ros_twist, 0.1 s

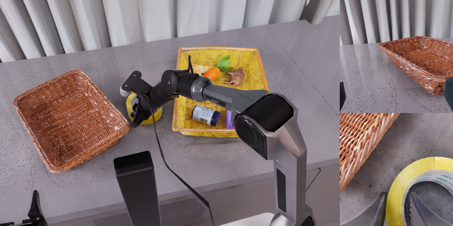R 429 -28 41, 38 48 -79, 78 -62 0, 22. L 186 279 118, 100 -6 -2, -6 -100 -5, 101. Camera -160 1 698, 64 -14 -75, -25 -97 -3

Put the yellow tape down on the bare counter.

right_twist: {linear: {x: -0.008, y: 0.000, z: -0.012}, angular: {x: 0.00, y: 0.00, z: 0.00}}
right_gripper: {position: 0.039}
left_twist: {linear: {x: 0.000, y: 0.000, z: 0.000}, angular: {x: 0.00, y: 0.00, z: 0.00}}
left_gripper: {position: 0.059}
